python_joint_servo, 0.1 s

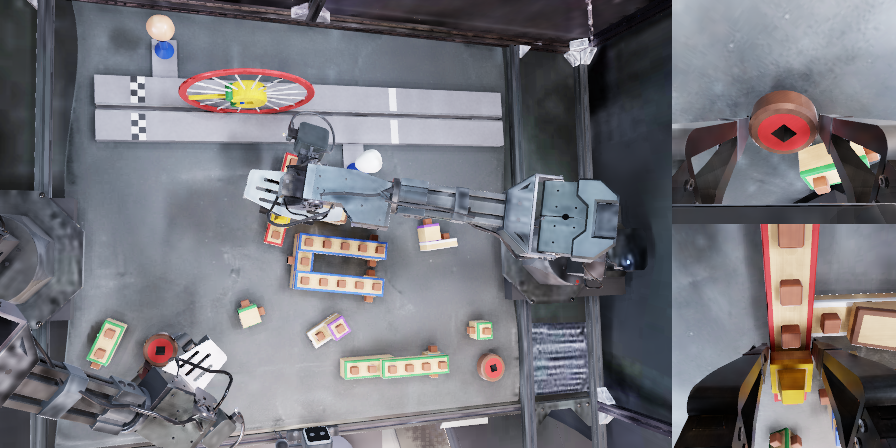R joints -10 40 -24 0 72 95, 79 60 41, -1 1 -100, -25 -97 0, 32. L joints -37 11 33 3 62 11, -151 250 33, 21 19 -96, -64 77 1, 51. Camera -4 197 870, 7 -27 -96, -2 -96 27
right.servo_j([-0.173, 0.697, -0.421, 0.003, 1.265, 1.650])
right.gripper.move(0.032)
left.servo_j([-0.653, 0.185, 0.568, 0.046, 1.085, 0.184])
left.gripper.move(0.051)

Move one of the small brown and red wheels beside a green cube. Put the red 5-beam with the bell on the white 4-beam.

right.servo_j([-0.173, 0.704, -0.417, 0.001, 1.264, 1.651])
right.gripper.move(0.042)
left.servo_j([-0.645, 0.209, 0.425, 0.106, 1.139, 0.441])
left.gripper.move(0.010)
